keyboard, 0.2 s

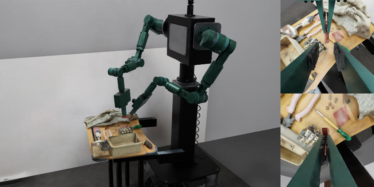R -110 817 1817, 8 100 -3, 41 0 91, 3. L -48 788 1789, -51 83 24, 42 0 91, 30. Camera 966, 0 34 94, 100 0 0

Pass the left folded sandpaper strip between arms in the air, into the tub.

R> x3 L> a4 f10 x6
